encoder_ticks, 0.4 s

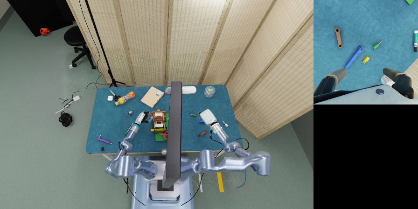R joints -9 -44 52 -124 89 -35 147, 367 -303 270, 33 -4 -94, 80 55 25, 65, tips -5 55 135, -4 138 143, -12 86 85, -30 86 81, -49 91 78. L joints -4 -119 -66 -79 -4 -18 96, 428 95 156, 6 -96 -27, 99 3 12, 14, tips -8 76 133, -6 116 140, 5 86 85, 23 87 81, 41 93 78. Camera -154 43 1403, 49 1 -87, -1 -100 -1
1942,1542,2639,638,3058,1646,3721,65,-5,55,135,-4,138,143,-12,86,85,-30,86,81,-49,91,78,2000,697,1295,1145,2008,1848,3145,14,-8,76,133,-6,116,140,5,86,85,23,87,81,41,93,78

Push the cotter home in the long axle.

1942,1542,2639,638,3058,1646,3721,70,-6,55,135,-4,138,143,-12,86,85,-30,86,81,-49,91,78,1990,688,1295,1177,2009,1829,3147,0,-8,75,133,-6,116,140,5,86,85,23,87,81,41,93,78
